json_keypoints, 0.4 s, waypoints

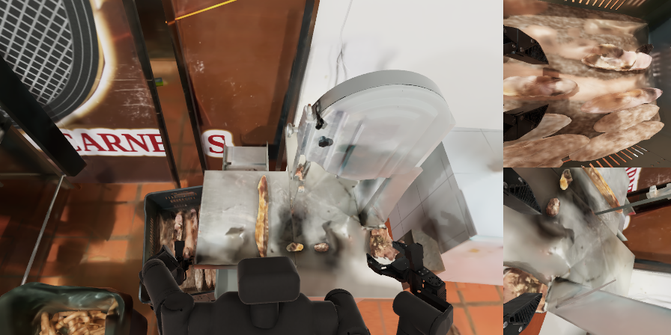R 270 -434 674, 74 31 -60, 40 -92 2, 108. L 385 386 110, 49 6 -87, 6 -100 -3, 63. Camera -96 40 1735, 55 -1 -83, 1 -100 1
{"right": {"points": [180.7, -471.6, 745.5, 243.9, -375.8, 672.4, 295.3, -493.0, 675.4]}, "left": {"points": [325.9, 379.6, 214.7, 387.5, 344.7, 109.2, 382.2, 427.8, 111.6]}}

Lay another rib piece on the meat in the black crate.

{"left": {"points": [326.7, 381.0, 216.0, 388.3, 344.8, 109.9, 382.0, 432.9, 113.0]}}
